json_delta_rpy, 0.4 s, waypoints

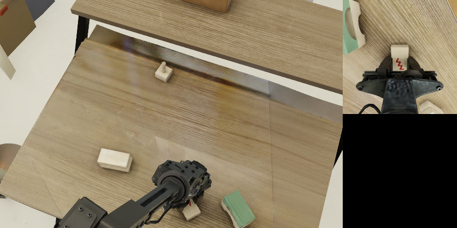R 228 -49 20, -2 0 -100, -77 64 2, 29. Camera 4 -102 847, 42 16 -89, 36 -93 0

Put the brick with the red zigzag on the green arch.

{"arm": {"position": {"x": 8.3, "y": -47.7, "z": 77.1}, "rotation": {"roll": -0.8, "pitch": -0.9, "yaw": 0.6}, "grip": 0.28}}
